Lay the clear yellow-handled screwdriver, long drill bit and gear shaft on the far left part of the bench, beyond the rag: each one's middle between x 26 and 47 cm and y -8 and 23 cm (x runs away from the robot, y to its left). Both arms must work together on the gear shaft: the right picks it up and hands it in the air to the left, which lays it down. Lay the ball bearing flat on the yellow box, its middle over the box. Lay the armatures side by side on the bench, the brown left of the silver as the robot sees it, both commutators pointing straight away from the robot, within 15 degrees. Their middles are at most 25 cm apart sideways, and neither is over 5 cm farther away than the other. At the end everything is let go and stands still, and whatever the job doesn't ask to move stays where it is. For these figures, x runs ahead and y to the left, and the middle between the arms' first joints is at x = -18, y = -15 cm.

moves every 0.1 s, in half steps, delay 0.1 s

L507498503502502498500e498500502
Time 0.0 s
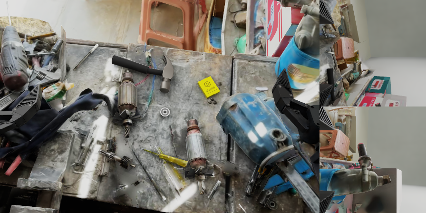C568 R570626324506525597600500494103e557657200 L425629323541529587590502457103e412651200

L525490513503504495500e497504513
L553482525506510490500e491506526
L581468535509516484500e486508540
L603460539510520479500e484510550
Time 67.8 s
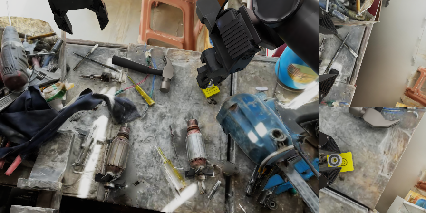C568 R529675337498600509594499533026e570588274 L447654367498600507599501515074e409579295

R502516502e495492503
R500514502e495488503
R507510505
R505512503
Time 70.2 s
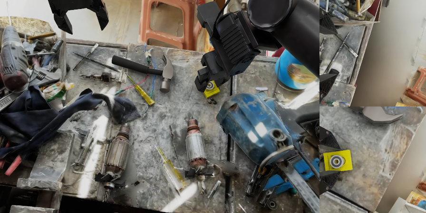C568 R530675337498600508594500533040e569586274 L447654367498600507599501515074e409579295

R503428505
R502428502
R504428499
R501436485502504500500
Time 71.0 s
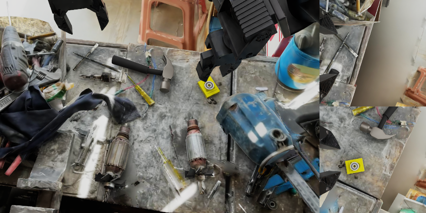C568 R527652329497600509596500527046e578572270 L447654367498600507599501515074e409579295

R489502431500510498500
R487508431500510498511
R485510430500508500511
R485510430500510500509
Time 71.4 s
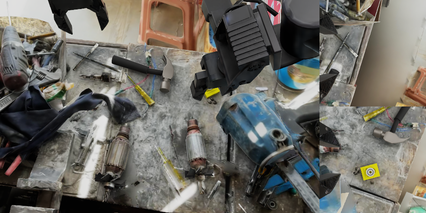C568 R524653316498600509598500519056e587570264 L447654367498600507599501515074e409579295

R485510430500510498500
R483510430500510498511
R483512432498508500511e527516482
R493508457498504500508e516514488
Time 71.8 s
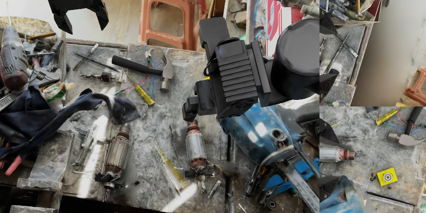C568 R520655303500600509599499511066e593571260 L447654367498600507599501515074e409579295

R492512463498504500500
R490514463500506500500
R491518457500506500500
R496512472
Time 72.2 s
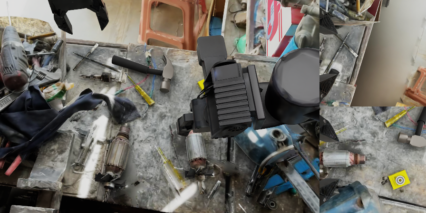C568 R518657296499600509600500507069e595573259 L447654367498600507599501515074e409579295

R499514484500500498507
R500518492500500498507
R499520488500500500506
R499518488
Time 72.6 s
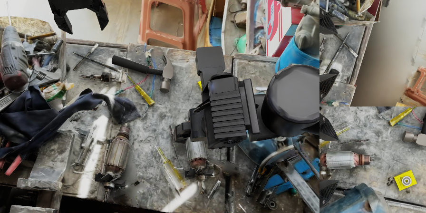C568 R518660294500600509600500506075e595574259 L447654367498600507599501515074e409579295

R500516490498502500500
R498516492
R498516492
R498512492
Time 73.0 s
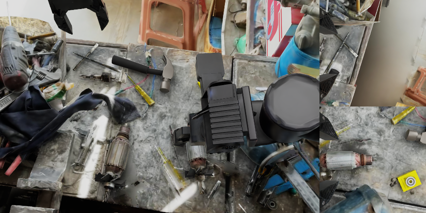C568 R518663292500600509600500505075e596576259 L447654367498600507599501515074e409579295

R499508494
R500504498
hold
hold
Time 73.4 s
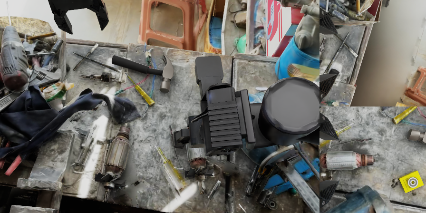C568 R518664292500600509600500505075e595577259 L447654367498600507599501515074e409579295

hold
R500528498
R501552496
R502544491
R503536493
R500534502
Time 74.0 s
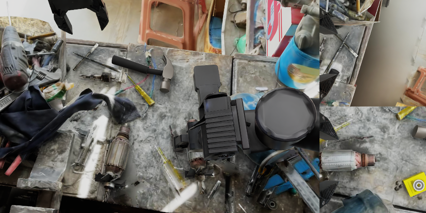C568 R518671292500600509600500505075e595580259 L447654367498600507599501515074e409579295

R502538498
R500530498
R502520498
R500516500
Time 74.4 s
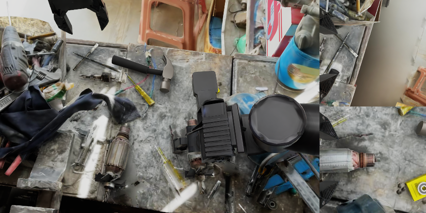C568 R518677291500600509600500505075e594583260 L447654367498600507599501515074e409579295

R500514500
R500516500
R500516500
R500516500
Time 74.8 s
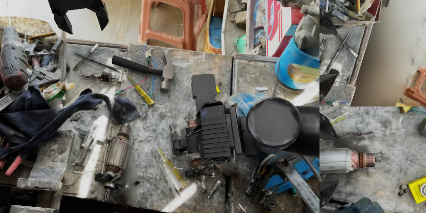C568 R518680291500600509600500505075e594584260 L447654367498600507599501515074e409579295

R500512500
R502506500500500500460
R500502502500500500460
R500502500500500500460
